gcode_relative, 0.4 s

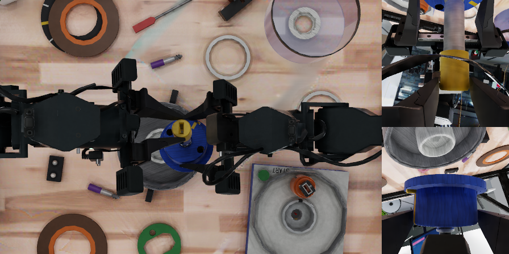R -21 10 163, -12 87 -48, -98 -1 22, 74. L 1 24 269, -3 -89 -46, 97 8 -22, 28. Camera 4 6 856, 0 0 -100, 1 -100 0

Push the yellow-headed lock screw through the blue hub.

T1 G91 G1 X0.0 Y0.0 Z0.0 A0.0 B0.0 C0.0 S32.1
T2 G91 G1 X-1.9 Y-0.8 Z-7.6 A0.0 B0.0 C0.0 S0.0
